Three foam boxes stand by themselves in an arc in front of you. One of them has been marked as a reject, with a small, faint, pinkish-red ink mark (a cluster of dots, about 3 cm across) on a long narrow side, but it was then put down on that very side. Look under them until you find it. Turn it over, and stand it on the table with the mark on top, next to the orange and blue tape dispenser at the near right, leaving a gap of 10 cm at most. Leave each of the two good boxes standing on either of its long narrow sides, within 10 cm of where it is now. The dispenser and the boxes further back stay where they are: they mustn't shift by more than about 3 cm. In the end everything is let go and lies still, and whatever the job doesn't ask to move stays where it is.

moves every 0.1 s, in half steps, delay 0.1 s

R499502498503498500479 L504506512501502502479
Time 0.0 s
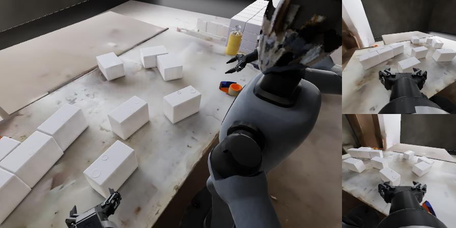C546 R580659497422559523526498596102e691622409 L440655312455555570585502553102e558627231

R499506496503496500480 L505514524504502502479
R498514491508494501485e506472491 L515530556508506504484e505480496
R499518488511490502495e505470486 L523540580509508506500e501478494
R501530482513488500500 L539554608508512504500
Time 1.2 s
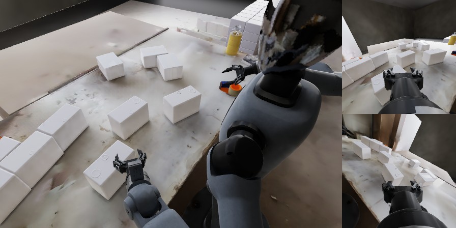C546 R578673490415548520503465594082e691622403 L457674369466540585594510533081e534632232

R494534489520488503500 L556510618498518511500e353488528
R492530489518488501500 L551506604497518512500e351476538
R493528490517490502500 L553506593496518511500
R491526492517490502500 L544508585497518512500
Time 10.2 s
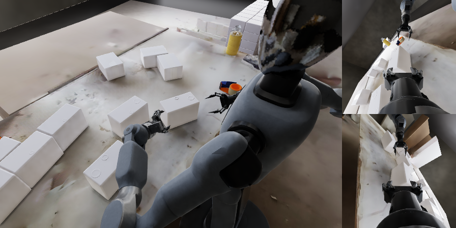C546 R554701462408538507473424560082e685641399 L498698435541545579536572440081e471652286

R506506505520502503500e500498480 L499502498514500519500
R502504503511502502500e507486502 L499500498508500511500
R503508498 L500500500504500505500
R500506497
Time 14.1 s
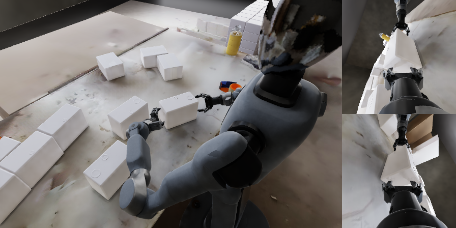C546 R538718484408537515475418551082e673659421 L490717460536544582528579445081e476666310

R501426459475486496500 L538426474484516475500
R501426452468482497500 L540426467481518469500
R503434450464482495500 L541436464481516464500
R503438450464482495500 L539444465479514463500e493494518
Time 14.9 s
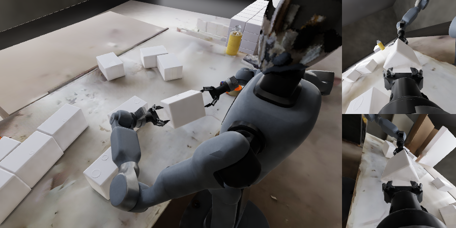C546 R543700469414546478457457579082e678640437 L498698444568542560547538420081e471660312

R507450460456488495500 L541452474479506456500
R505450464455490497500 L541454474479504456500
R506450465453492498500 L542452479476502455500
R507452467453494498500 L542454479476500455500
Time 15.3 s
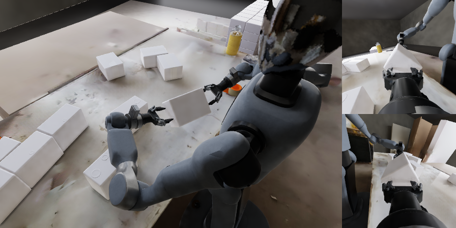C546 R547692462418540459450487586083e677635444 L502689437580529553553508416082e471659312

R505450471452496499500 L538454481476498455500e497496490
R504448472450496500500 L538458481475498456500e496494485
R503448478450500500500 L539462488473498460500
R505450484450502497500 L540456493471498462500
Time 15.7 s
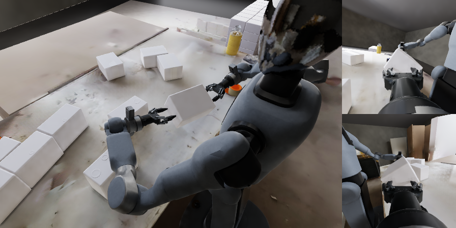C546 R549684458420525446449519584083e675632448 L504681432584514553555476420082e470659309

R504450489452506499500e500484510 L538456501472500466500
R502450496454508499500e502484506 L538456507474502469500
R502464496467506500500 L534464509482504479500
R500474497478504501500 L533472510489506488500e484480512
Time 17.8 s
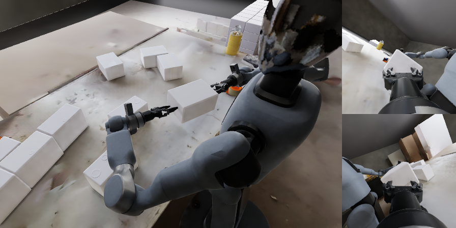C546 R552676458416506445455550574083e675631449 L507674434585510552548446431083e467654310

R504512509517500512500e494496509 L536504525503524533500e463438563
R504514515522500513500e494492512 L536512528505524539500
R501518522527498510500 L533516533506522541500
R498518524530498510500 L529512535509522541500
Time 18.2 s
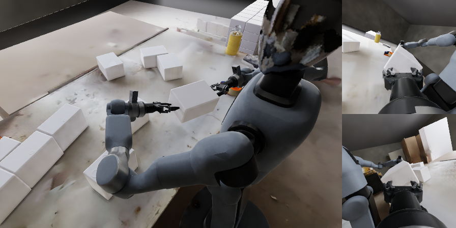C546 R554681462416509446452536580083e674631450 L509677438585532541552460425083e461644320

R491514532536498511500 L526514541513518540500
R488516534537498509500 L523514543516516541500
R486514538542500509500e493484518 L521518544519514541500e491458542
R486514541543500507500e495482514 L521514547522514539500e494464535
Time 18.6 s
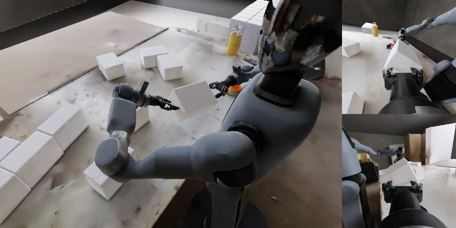C546 R554688470416520450451512586083e673631452 L509682446575555537554483418083e459637329

R483514540542500506500 L519520548525510539500
R481516544545502506500 L517522550526508538500
R478514544546502508500 L516518548527506535500
R475510544546504508500 L512518549528504534500
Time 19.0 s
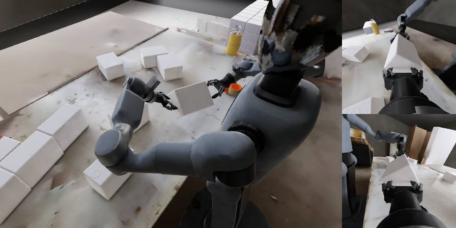C546 R553695480415534460452483586083e672630453 L507689456557569545552512415082e459633332

R474512542545504506500e505534476 L511522547529500531500
R473512540543504507500e504542472 L512526546527500530500
R470510540542506509500 L509528546529498528500e513538498
R470512540542506509500 L508528547530496527500e518546497
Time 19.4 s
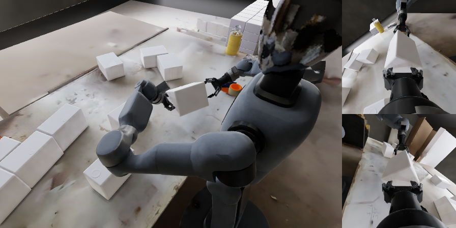C546 R549701492413544477456455578083e673635450 L504696466538571560547541422082e459635332

R472516539542506509500 L511532544528496524500
R471516537540508510500 L510532543528496524500
R468520534537508509500 L509536541528494521500
R467524533536506511500 L509542541527492520500
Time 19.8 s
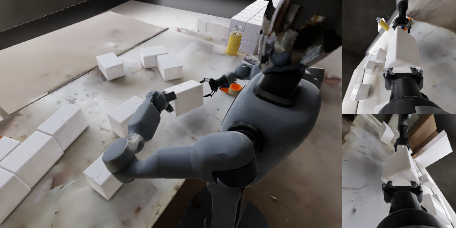C546 R546707503411546497462431562083e672643445 L500703475520563575540565435081e463644331

R470526527530506510500 L511544537524494515500
R474530522524506509500 L511544532521496512500
R477526510516502508500 L514538522515500506500e529544505
R482522503508500507500 L519532516508502504500e525536506
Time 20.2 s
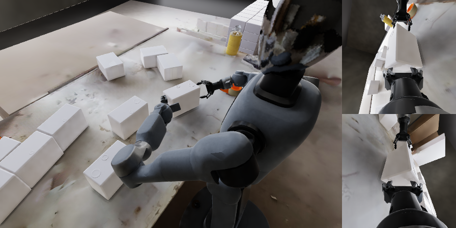C546 R542715510410543511467418547083e669653440 L498713481507552585535579449081e467652331

R486510495505498506500 L520514513
R487504490 L522510506
R489498486e502490509 L522506503
R491496484e503488510 L522504503
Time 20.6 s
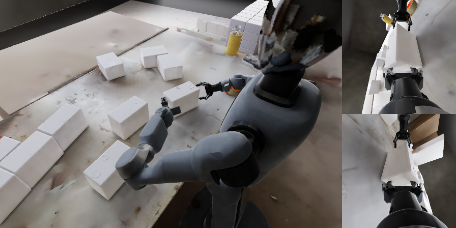C546 R541718512410541514469416544083e667657439 L497716482506549587533581452081e470656332

R492496483 L524502502
R491496484 L524502502
R491496484 L524502502
R491496484 L526502501
R491496484 L526500501
R491496484 L524500502
R491496484 L524502502
R491496484 L526502501
R491496484 L526500501
R491496484 L524500502
R491496484 L524500502
R501496492 L516502495
R509496498 L507502490
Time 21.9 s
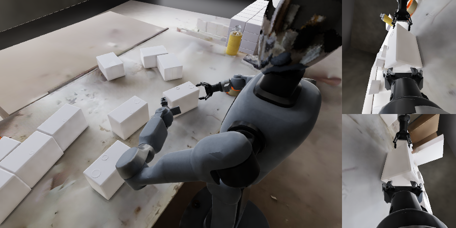C546 R541718512409540513469416544083e668655441 L497716482506549587533581452081e470656331

R528488497 L501492472
R544480499e531456501 L496484458
R557464472e552434483 L513462440
R559450443 L534442432
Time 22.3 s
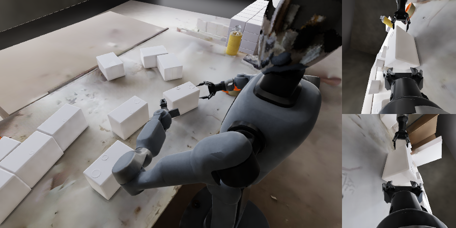C546 R547715511409539512470416545082e672650439 L496714476508550587533581451081e468654325

R556450418 L550436427499502496500e491494432
R551452411500500497500 L549444425497502492500e495496434
R534468402501498494500e547448427 L522472426490498490500
R514474399502498493500e537450437 L501492432483498488500
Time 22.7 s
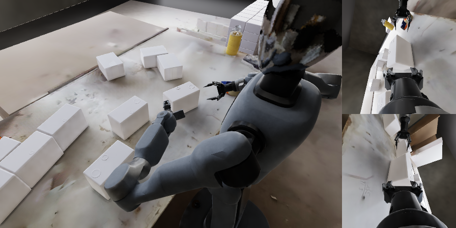C546 R558706496410541512468416544082e682639427 L503705461509552585536578449081e465652312

R479468396500498493500 L462490436479494488500
R449454396500498493500 L436478438478490491500
R413438405499498496500 L412464446479486496500e487466460
R396438416498498497500 L407464450479486498500e490468467
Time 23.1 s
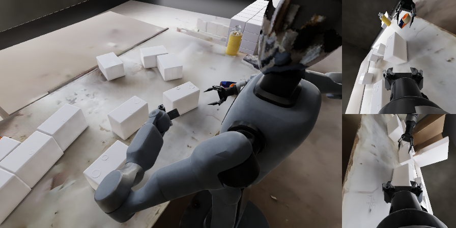C546 R553700478413547512462418544082e686633421 L494703447509564576545566439081e463645303

R381442429499498498500 L399458456483484500500
R377450443500498497500 L396460458486482501500
R382460456500498497500 L401466462488484501500
R389468466503496498500 L405472467490484503500
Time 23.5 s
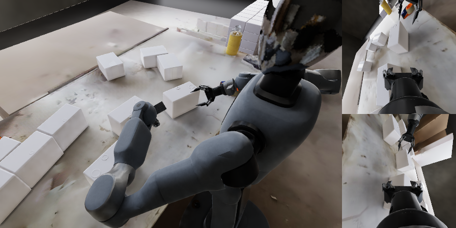C546 R531691467415551514460420546082e680637434 L475696437502573569552558437081e460638297

R406482478503498498500 L417478473492486503500
R416488485503498498500 L428480477494488502500e499492486
R417494493503498498500e415558559 L428484474494488502500e502494486
R412496499503500498500 L425484474497488502500
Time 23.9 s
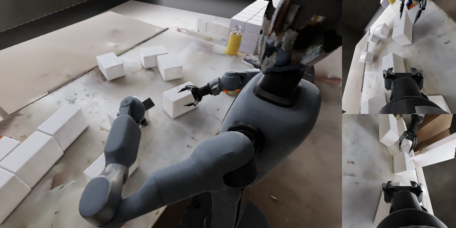C546 R513689463416553514457421544082e664644454 L460691432495576565556556439081e460634293

R397504503505502496500 L412486466495486504500
R384510505505502496500 L402482464495484504500
R383518511505502496500e364594502 L403486465498484504500
R389524516506502495500e373580491 L409490466500484503500
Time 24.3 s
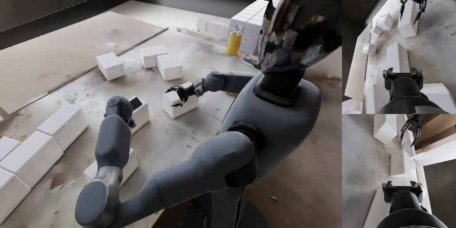C546 R494691465419556518455421541082e643660460 L443688425487578561560555443081e460631290

R421522512 L435494474500488500500
R450516507502502499500 L455494484501492502500e504506492
R478510504 L480498493e503510498
R490504497e489512488 L495502496
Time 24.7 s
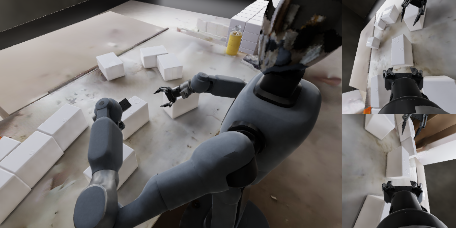C546 R480695467420557521453421539082e627670459 L431687421482577561563557447081e460630287

Re497510490
hold
hold
hold
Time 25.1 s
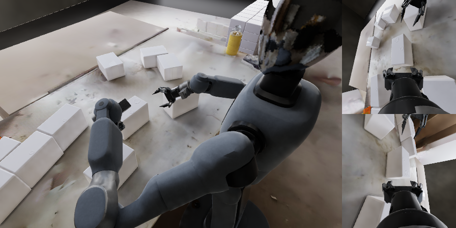C546 R479695467420557521453421539082e625671458 L431687420482577561564556447081e461631287

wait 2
R489510508 L493514508
R479520516 L488528514
R454542535 L472564526
R434562545e439532479 L461590537
R427572553e429532476 L456602538
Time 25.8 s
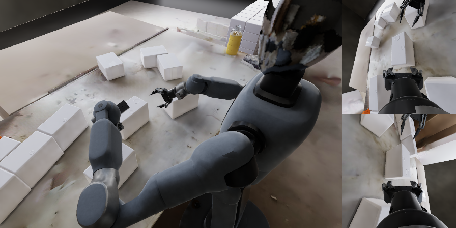C546 R473700471420556520454420538082e620673457 L427694425482577561563557447081e460634291

R427570550496500498500 L456598538496498498500
R441552537 L467576533e507542555
R454540522 L479556526e508536544
R463524501 L496532525
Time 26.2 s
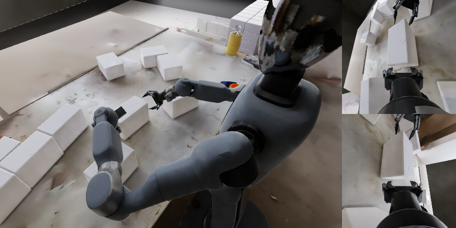C546 R460712479420557519453421540082e608677454 L421711433482578560563556446081e461641302

R470514490 L505516526
R477504482 L512506523
R482500479 L517504520
R486490478 L519494516
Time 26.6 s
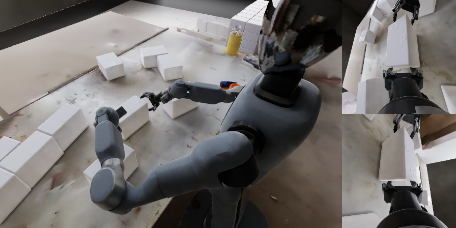C546 R455715480421558521453421540082e603678453 L420714437481578559564556447081e461644306

R490484477 L521488512500502497500
R505462466493492500500 L534464502504508489500
R517442457487488500500 L548442494507512482500
R536422445478482501500 L565422483511518474500
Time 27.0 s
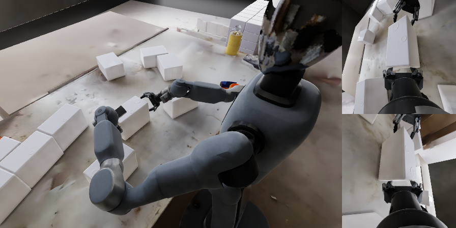C546 R457713477422561518450424542082e604677454 L422712434485580559567552446081e461643305

R552414436471478502500 L582412476513524465500
R560418430467476503500 L587418469514524459500e507498457
R561426431464478502500 L588426471514522459500e512508466
R563434435463480501500e537496499 L590436472515518456500
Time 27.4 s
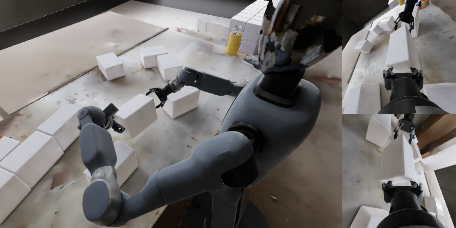C546 R469700467423563495443435551082e612674458 L435698426513576564571538441081e461640296

R561436434461480502500 L587440472513516455500
R557438437460480503500 L582444473512514453500
R557440439460482503500 L584448475511514452500
R557444442458484501500 L582452479509510453500
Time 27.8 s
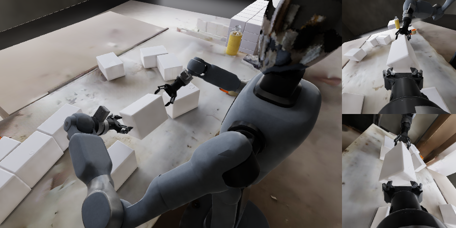C546 R483691457427560469436452560082e619673458 L449687418541562567575519437081e463641290

R555444443456486501500 L578454481508508451500
R553448450453488501500e536484508 L578454484507506450500
R552450453452490499500e541478511 L576456488506504448500
R550456460452492496500 L575460493504502449500
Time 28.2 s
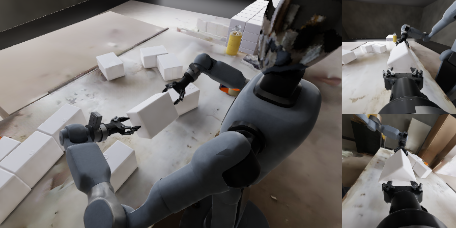C546 R496683450431548446430473567083e626671458 L460679411560542568576495435082e466643287

R548456461450494497500 L572464496503502448500
R543456467449498496500e539486498 L567464502501500449500e510510490
R540458473449500496500e544478505 L565468506497498450500e509510488
R537464482450502493500 L563478510491498452500
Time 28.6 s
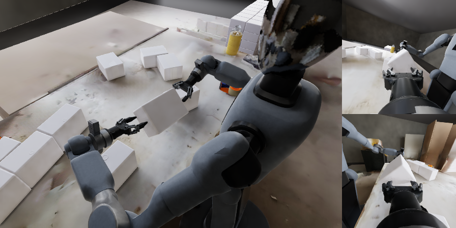C546 R506675446433530432429500570083e633669457 L469671409569517571572469438082e468646284

R535468486450504490500 L562480516489498453500
R527466500452506489500e534486495 L555478526489498456500
R522468506452508489500e536478501 L550480533486498455500
R517480512456510485500 L544484542484500459500
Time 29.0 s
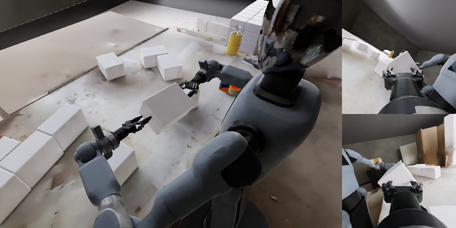C546 R512669447430510429434530569083e641666456 L474667412567501574561442446083e471649282

R512486516460510483500 L540488543484502462500
R505484514472508489500e520476510 L535490539487504472500e488498521
R499490508482504493500e518466521 L532498529491506482500e483486518
R499500496492500496500 L531502514494506492500
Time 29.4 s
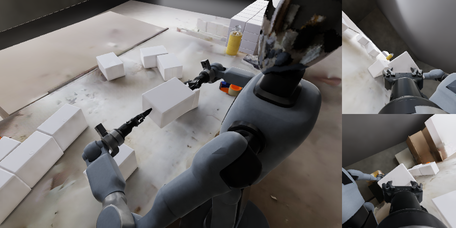C546 R515665452426500433443552564084e646663456 L476665419564493577547424455083e471651285

R498500487 L530502507498506497500
R498498484 L531498504502506499500
R496496485 L531498504502506499500
R496494485 L531498504502506499500
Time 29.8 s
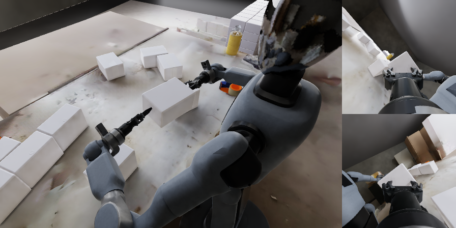C546 R515666453425500434444554563084e647660457 L475665420563493577545422456083e470650286

R496494485 L531498504502506499500
R496494485 L531498504500506497500
R496494485 L531498504500506497500
R496494485 L531496504502506499500
R496494485 L531496504502508499500
R496494485 L531498504502508499500
R496494485 L529498505502506499500
R496494485 L529496505
R496494485 L529496505500506497500
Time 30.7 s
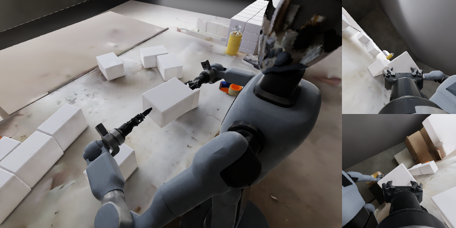C546 R515666453425500434444554563084e647660457 L476665420564493577545422456083e470650286

R498494484 L531496504500506497500
R498494484 L531496504502506499500
R498496484504494502500 L533498500502506503500
R498498481510490503500 L535498496505508506500
R496502478521486504500e485470536 L534502492508510517500
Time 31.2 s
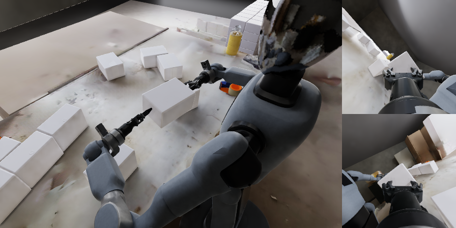C546 R515667452426501433443553563084e646660459 L476666419564494577546423456083e470649285

R492506476529482505500e479464546 L533506487511510524500e488476497
R483512478538478507500 L526510491514510532500e484472502
R474512482543478510500 L520518493514512535500
R460510490546482511500 L506518501513514538500
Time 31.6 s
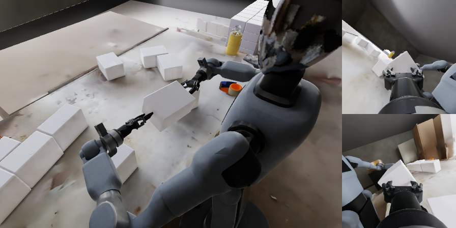C546 R514672451434517427435536567084e642655466 L476668416566502575559438449083e468645284

R454510492546484511500e451482537 L496522505512514539500
R446510495544486512500e454480535 L485518514512512539500
R444512499546488511500 L480522517510510540500
R438512501547492512500 L474522522509508541500
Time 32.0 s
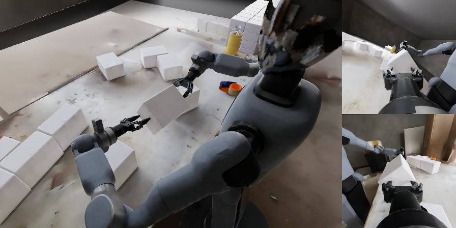C546 R506678453440540431427509568084e633652472 L470674416568518571571461441083e465642288

R433512501548494514500 L467522523510508543500
R430514503547496512500 L460524527510506543500
R427514503545498513500 L457528530509504541500
R424518505545502513500 L453530533507504542500
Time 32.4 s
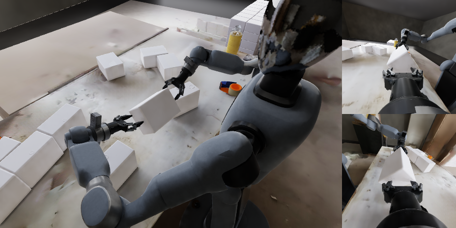C546 R494685459438559448427480565084e625651475 L460681419561536570578489438082e462640293

R422522506545502513500 L449532536507502542500
R420524507544504515500 L446532538507500542500
R419526506542506513500 L445536537507498542500
R418532507541510514500 L443538541507496542500
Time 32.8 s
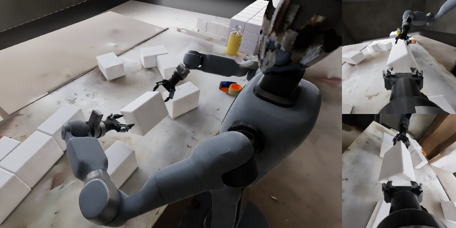C546 R479692467431568475433453558083e618653476 L446690425546552572577516439082e460638297

R416534508539510515500 L440542543507496542500
R419544509538512514500 L443544543506496541500
R420550510535514513500e446550465 L444548545506494538500
R431548505527510512500e454550462 L456546538507494530500e510530520
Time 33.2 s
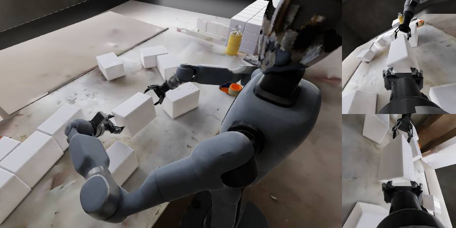C546 R464701474424565504444431546083e609659473 L430701431524561575571542443082e460639299

R443550498518508511500 L468546534507494522500e512536519
R461542495512506506500 L486536528505498514500
R474534489506502505500 L498526524506500508500
R481518484 L506516521505502504500
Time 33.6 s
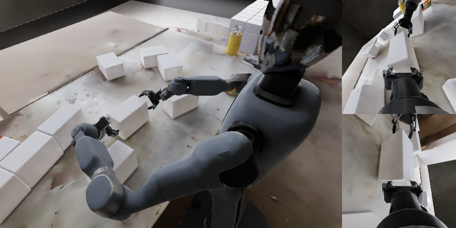C546 R455711478422559519451422540082e603666467 L421711435511562577566554448081e462643302

R488514481 L514510515
R493506480e495514486 L516500515
R494502479e496512488 L518498514
R493502478 L518496514
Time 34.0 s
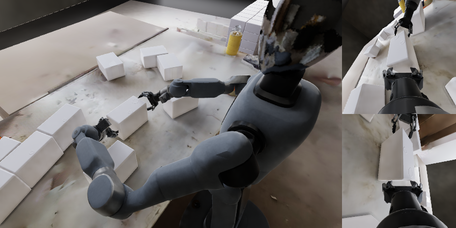C546 R454713479421557520453421539082e602668465 L420713435509562578566555448081e462644303

R493500478 L518496514
R494500479 L518496514
R494500479 L518496514
R494500479 L518496514
R494500479 L518496514
R494500479 L518496514
R496500481 L518496514
R496500481 L518496514
R496500481 L518496514
R496500481 L518496514
R496500481 L518496514
R502500489 L512496506
R506500495 L506496498
R525494504 L501486482
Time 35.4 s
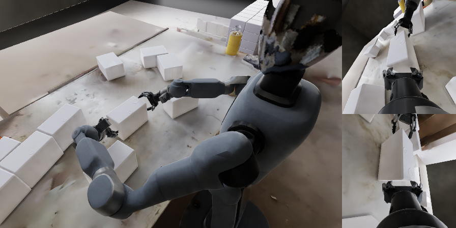C546 R454713478420557520452421539082e603668465 L420713435510562578566555448081e462644302

R540486513 L496478468
R559464498 L511448462
R568442481e564492502 L530426460
R568428451e565496496 L549404458
